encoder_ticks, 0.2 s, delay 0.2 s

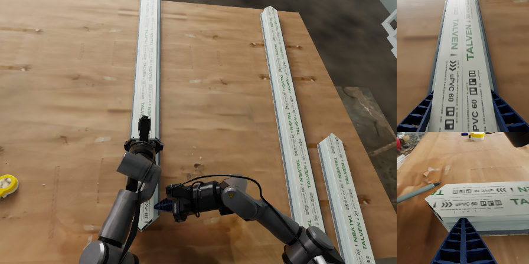R joints -61 -21 44 -73 92 -53 42, 420 180 35, 2 84 -55, 100 -3 -1, 0. L joints -61 32 -28 -54 -150 -46 -115, 695 225 22, 78 -2 -62, -2 -100 0, 78. Camera 145 203 941, 53 -18 -83, -9 -98 15
1350,1809,2548,1221,3096,1443,2526,0,1355,2412,1724,1428,338,1523,735,78

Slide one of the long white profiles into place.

1351,1809,2548,1221,3096,1443,2525,0,1352,2411,1726,1425,354,1520,752,37
